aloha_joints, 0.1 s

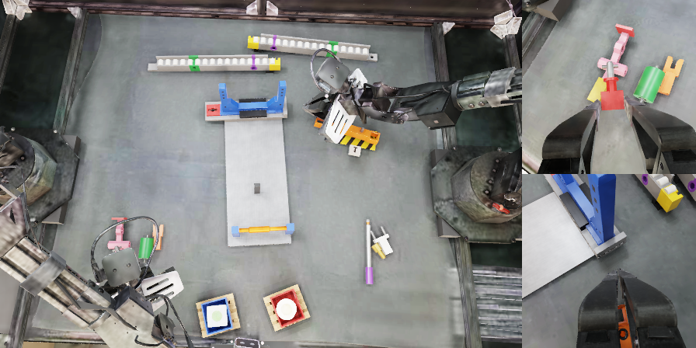R joints -24 1 54 1 -13 -2, 164 -107 59, 31 67 -67, 91 -41 1, 0. L joints -40 33 3 5 101 -158, -181 230 55, 54 49 -69, 50 -84 -21, 23. Camera -209 -11 784, 29 0 -96, 3 -100 1
[-0.700, 0.576, 0.059, 0.092, 1.765, -2.756, 0.31, -0.424, 0.012, 0.944, 0.022, -0.223, -0.041, 0.00]

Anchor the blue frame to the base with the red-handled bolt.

[-0.696, 0.564, 0.067, 0.093, 1.760, -2.750, 0.00, -0.424, 0.012, 0.944, 0.022, -0.223, -0.041, 0.00]
